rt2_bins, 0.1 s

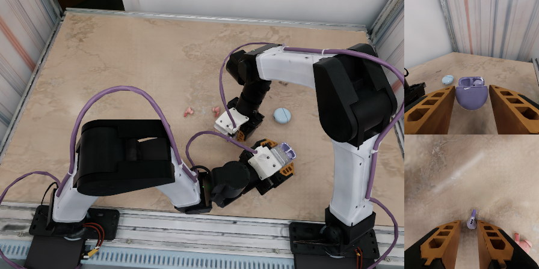R 269 -74 19, -29 19 -94, 61 79 -2, 24. L 170 -172 102, 61 -79 -11, -79 -60 -9, 49. Camera -125 8 716, 48 1 -87, 6 -100 2

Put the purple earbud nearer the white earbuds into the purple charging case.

0 128 128 128 128 128 128 185 128 128 128 128 128 128 131
